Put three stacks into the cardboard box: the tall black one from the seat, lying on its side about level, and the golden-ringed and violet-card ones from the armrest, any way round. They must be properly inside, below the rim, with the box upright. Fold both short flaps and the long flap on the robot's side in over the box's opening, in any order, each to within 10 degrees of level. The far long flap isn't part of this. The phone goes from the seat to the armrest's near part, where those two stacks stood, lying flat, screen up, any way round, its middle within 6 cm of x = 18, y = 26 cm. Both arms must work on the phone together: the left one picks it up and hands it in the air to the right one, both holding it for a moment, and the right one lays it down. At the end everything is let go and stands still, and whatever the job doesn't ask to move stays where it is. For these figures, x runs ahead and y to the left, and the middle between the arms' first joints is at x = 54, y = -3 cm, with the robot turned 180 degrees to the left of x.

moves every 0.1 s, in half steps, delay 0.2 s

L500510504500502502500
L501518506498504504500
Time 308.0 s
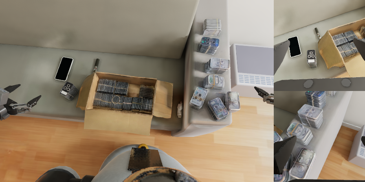C571 R625666313476561576595500531099e630625166 L399665306538558573589501454098e391638165

L501520508498506504500e482458504
L499518508498506504500e480450502
L496520504
L496514504498502502500
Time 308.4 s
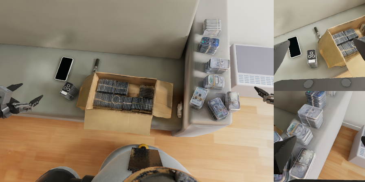C571 R625666313476561576595500531099e630625166 L399668307539559571587503451098e389635166

L498514504498504502500e488474505
L498512504e488468505
L496512502500502504500
L498510504
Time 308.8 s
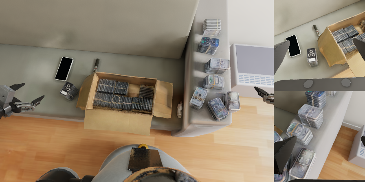C571 R625666313476561576595500531099e630625166 L399670308540560569586503448098e387630167

L500510504500502502500
L500510504498504502500e489478507
L498510504e489476509
L498510504500502502500
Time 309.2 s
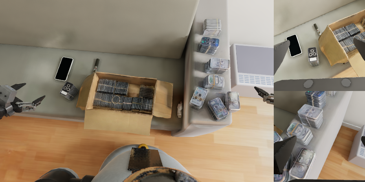C571 R625666313476561576595500531099e630625166 L399672309539561569585505447098e385628168

L498510502500502502500
L498510502
L498510504498502502500
L498510504498504502500
